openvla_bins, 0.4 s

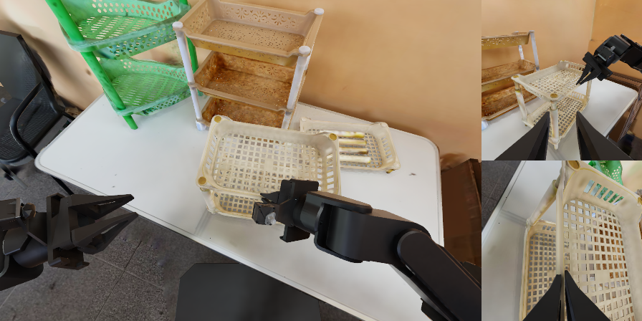R 51 73 428, -59 -13 80, 16 -99 -4, 3. L -177 74 334, 90 -36 25, 43 78 -45, 28. Base. Camera 586, 0 -50 -87

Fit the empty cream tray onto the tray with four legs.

129 129 130 127 129 128 0 128 128 128 128 128 128 74 128 128 128
